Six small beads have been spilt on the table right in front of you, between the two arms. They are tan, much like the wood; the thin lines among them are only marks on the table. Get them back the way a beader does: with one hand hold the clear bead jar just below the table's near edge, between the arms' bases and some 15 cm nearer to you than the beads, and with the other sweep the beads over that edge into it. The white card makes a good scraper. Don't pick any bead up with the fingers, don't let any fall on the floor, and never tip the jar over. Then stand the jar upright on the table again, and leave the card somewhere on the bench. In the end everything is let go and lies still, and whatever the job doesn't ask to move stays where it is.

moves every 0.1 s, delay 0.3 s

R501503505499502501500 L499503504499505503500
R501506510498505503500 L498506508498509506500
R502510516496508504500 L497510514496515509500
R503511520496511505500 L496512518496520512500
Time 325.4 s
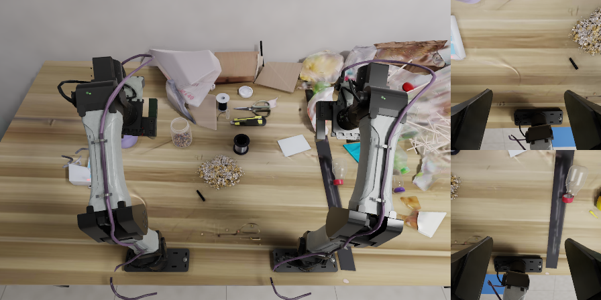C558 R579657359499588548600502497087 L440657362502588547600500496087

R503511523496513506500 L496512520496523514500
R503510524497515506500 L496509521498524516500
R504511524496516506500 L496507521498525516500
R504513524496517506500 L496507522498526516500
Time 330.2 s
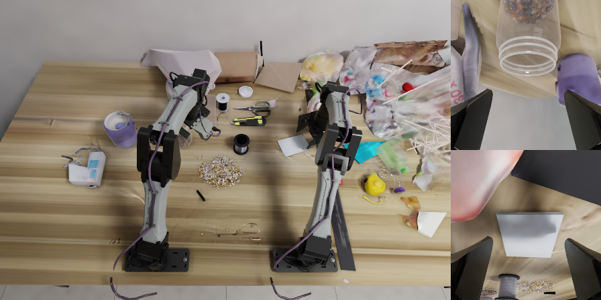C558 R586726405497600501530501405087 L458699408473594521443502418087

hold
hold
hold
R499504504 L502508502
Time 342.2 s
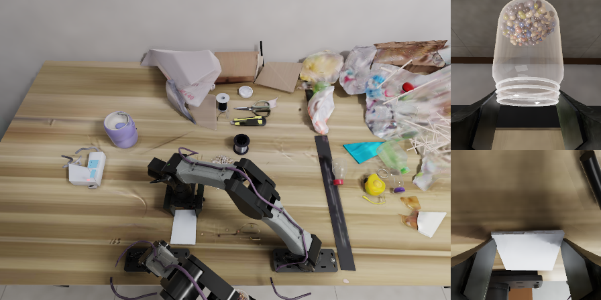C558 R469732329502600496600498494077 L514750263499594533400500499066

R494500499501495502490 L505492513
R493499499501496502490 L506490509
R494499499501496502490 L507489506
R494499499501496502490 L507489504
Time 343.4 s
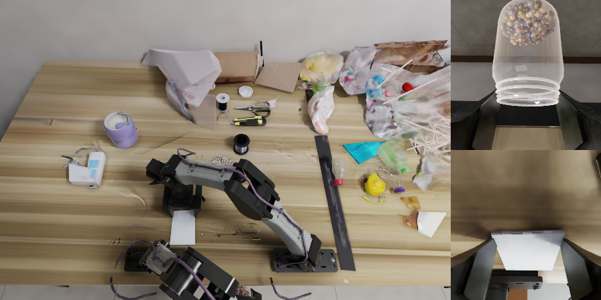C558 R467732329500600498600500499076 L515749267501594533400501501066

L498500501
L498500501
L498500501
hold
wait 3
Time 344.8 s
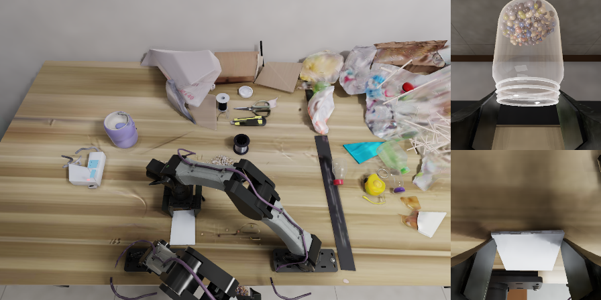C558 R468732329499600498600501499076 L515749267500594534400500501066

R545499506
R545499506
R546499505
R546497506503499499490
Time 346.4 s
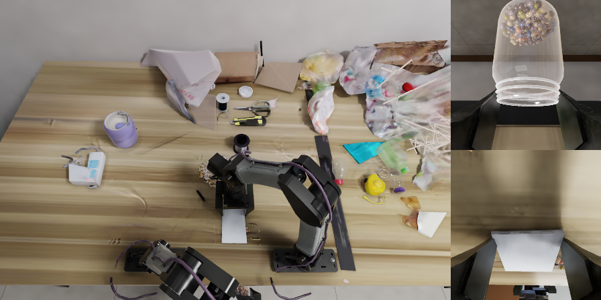C558 R513732330500600500600500498076 L515749267500594534400500501066

R506491532
R512496530498500496490
R514496529497499496490
R512496527497499496490
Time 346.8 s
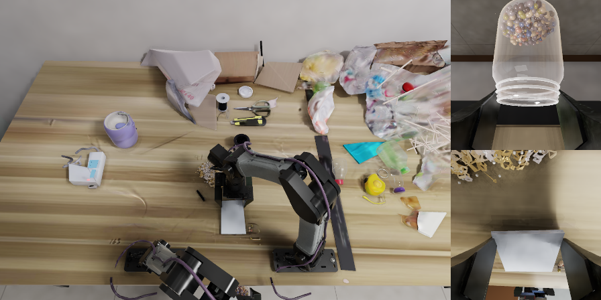C558 R510729339497600504600503499076 L515749267500594534400500501066

R521497521497499497490
R531498511497499496490
R537500501497499496490
R536502496497499496490
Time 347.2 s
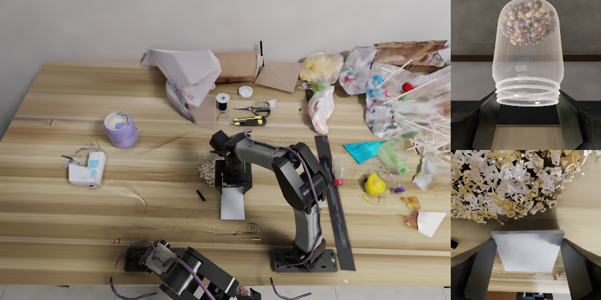C558 R510729352498600504600502498076 L515749267500594534400500501066

R533503491497498497490
R527500492
R521495496
R520496495
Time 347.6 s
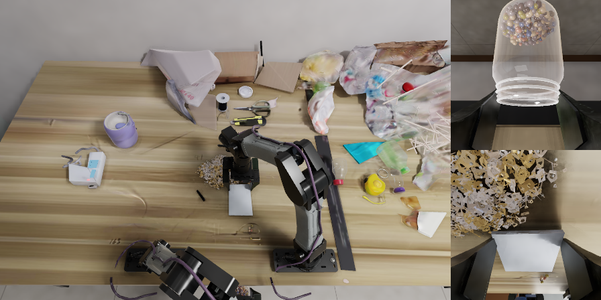C558 R519732352502600500600498498076 L515749267500594534400500501066

R517497496
R517499495
R518500494
R520500493
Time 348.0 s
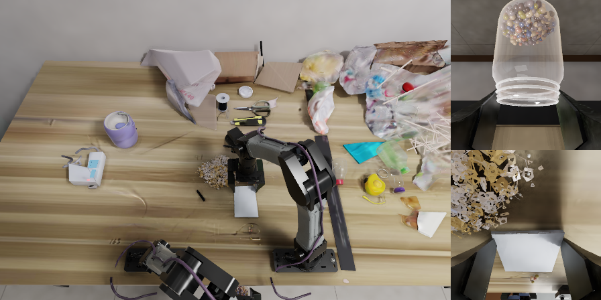C558 R522732352500600500600500499076 L515749267500594534400500501066

R519500493501500497490
R516500494
R514500495
R514500495
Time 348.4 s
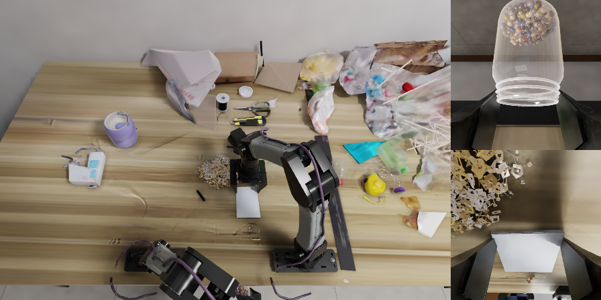C558 R524732352500600501600500500076 L515749267500594534400500501066

R514500495
R500500500500500500490
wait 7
R507500500
R512500500500500498490
R512501492
R511500485501500498490
R511500474502502497490
R512499468502504497490
R511501465501507497490
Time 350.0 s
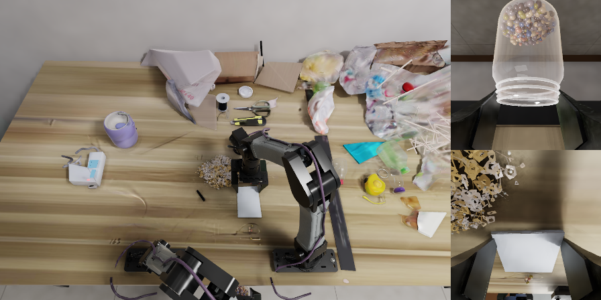C558 R525732352500600501600500499076 L515749267500594534400500501066

R510501465501509497490
R509502465501510498490
R509501464501511498490
R508502464501511498490
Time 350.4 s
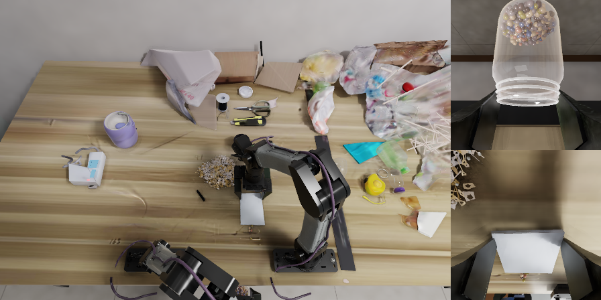C558 R528732343500600503600500496076 L515749267500594534400500501066

R508502464500511498490
R507501464500511498490
R507503464500512497490
R507502463499512497490
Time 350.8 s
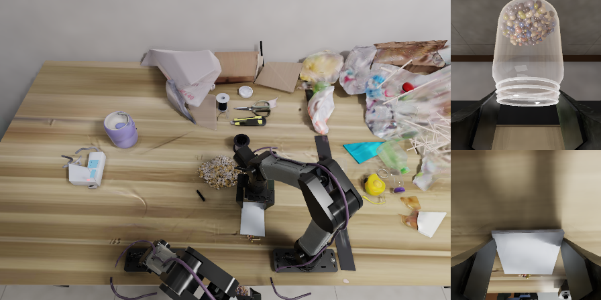C558 R529732335501600505599500489076 L515749267500594534400500501066

R507503463499512498490
R508505462499512497490
R508506462499512497490
R506505462499511497490
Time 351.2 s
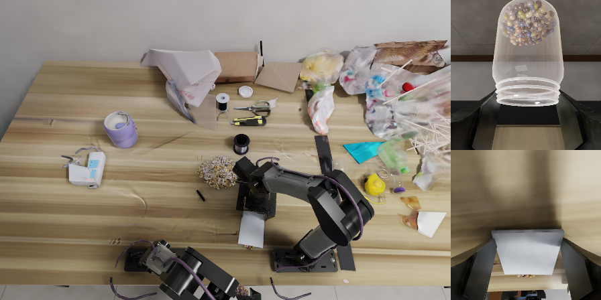C558 R529732325501600506598500480076 L515749267500594534400500501066

R505505463498510497490
R506506467497509497490
R506507471497509497490
R507506474497508497490
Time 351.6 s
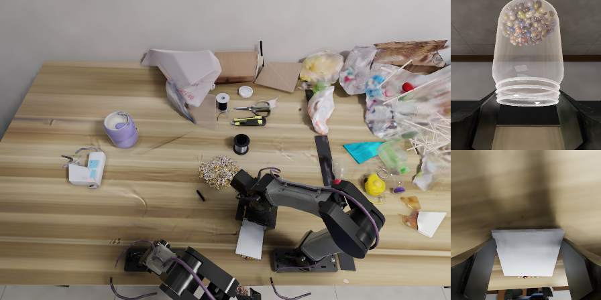C558 R527732316501600508597501475076 L515749267500594534400500501066

R507507475496506498490
R508506477496506498490
R508504478496505498490
R508503477496504498490
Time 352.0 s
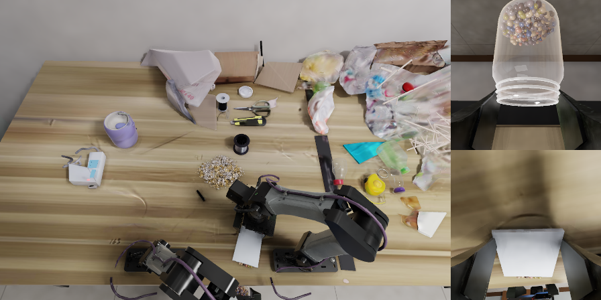C558 R526732312502600509596501472076 L515749267500594534400500501066

R508503477496504498490
R508501480496504498490
R509501484496504498490
R510500487496504498490
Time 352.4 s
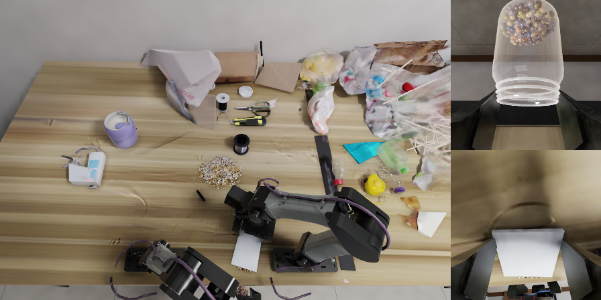C558 R525732308502600509596501471076 L515749267500594534400500501066

R510500487496503498490
R511501488496502498490
R500500500500500500490
hold
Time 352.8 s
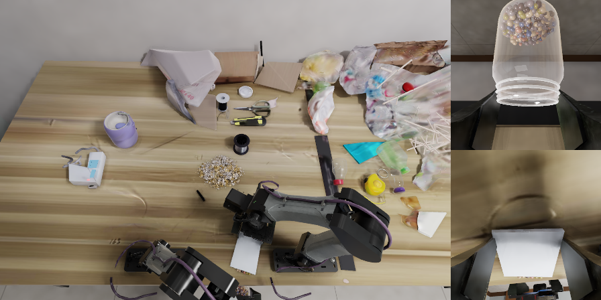C558 R525732307502600509595500470076 L515749267500594534400500501066

hold
hold
hold
hold
hold
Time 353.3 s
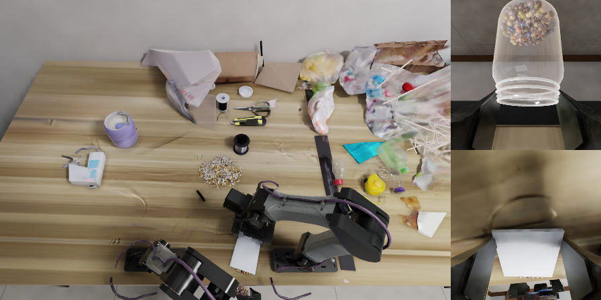C558 R524732307502600509595500469076 L515749267500594534400500501066

hold
R499498494504500499490 L499500500
R497496489508500497490 L498500500
R496496484508501497490 L498500500
R498496484506504497490 L498500500
R500496488504506498490 L498500500
R501496490503506498490 L498500500
R501497490503505498490 L498500500
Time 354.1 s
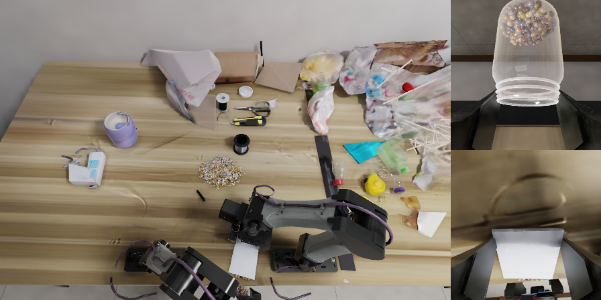C558 R522732303503599513597501474076 L515749267500594534400500501066

R501497490503504498490
R497497493503500499490
R495497497503496499490
R493497500502494498490
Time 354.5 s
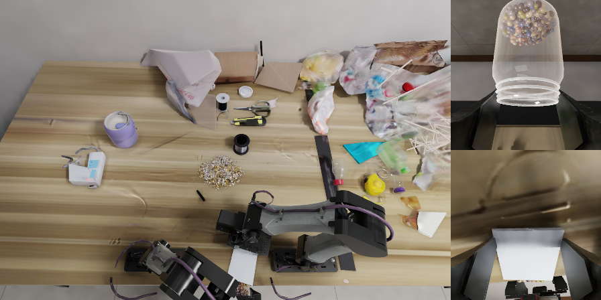C558 R521731299504599515596501473076 L515749267500594534400500501066

R492497501502492498490
R492497501502492499490
R493497500502490499490
R492498499502489500490
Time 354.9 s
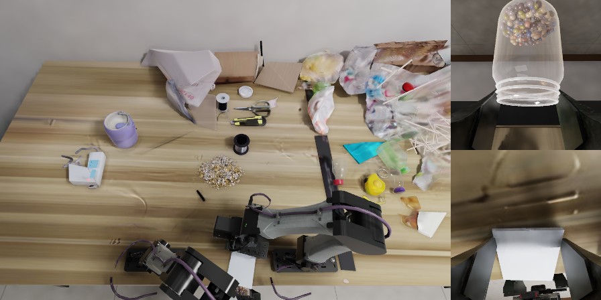C558 R519731297504599516597500476076 L514749268500594534400500501066

R493498500502491500490
R495498501502494500490
R497498502502496500490
R497498501502497500490
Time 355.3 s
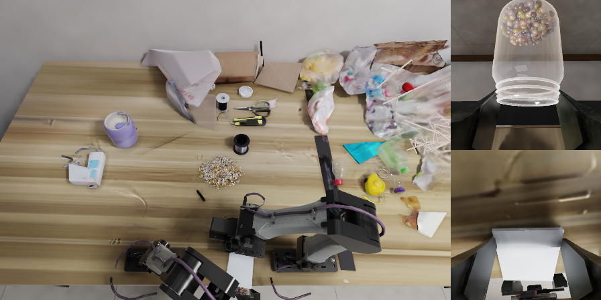C558 R517731297503598517599499483076 L514749268500594534400499501066

R497498501502497500490
R498498501502497500490
R498498502
R499499502
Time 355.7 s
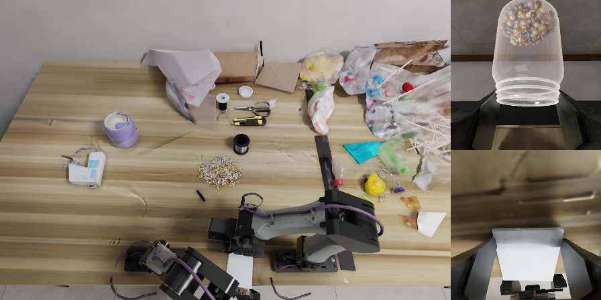C558 R516731297503598517599500485076 L514749268500594534400499501066

R500499501
hold
hold
R500494502 L500499488
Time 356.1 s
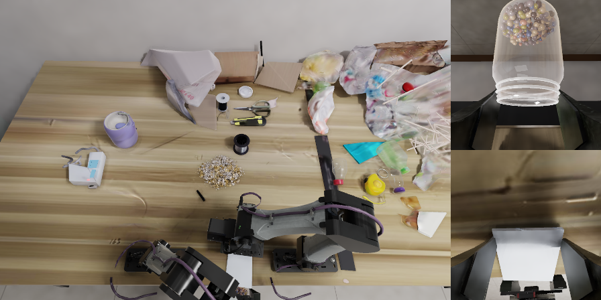C558 R516731297503598519599500488076 L514749268500594534400500501066

R500489504 L500499476
R501483507 L501489466
R505480509 L501479461
R508484508 L497484476501499503490
R510486510 L492477492502498505490
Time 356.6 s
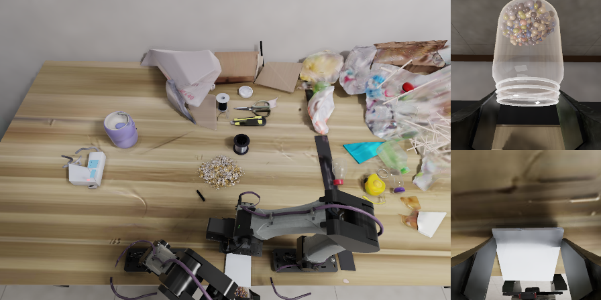C558 R514729298501598520599501489076 L515748262503595532400503501066

R512488511498500499490 L490468504503498506490
R512487514 L493455504502499505490
R509488510 L499459500
R510491511498498500490 L501455498
